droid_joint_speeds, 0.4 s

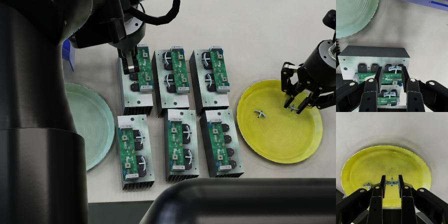R joints 90 -9 -63 50 31 43 -31, 371 -232 40, -15 8 -98, -47 -88 0, 26. L joints -94 5 43 -56 -86 23 32, 446 116 86, 14 -16 -98, 98 16 11, 34. Camera -4 201 850, 39 -18 -90, -6 -98 17

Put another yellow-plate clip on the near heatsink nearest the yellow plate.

[0.67, -0.06, 0.09, 1.09, 1.08, -1.18, -0.14, 1.00, -0.06, 0.73, -0.04, -1.31, -0.49, 0.12, -1.04, 0.62]
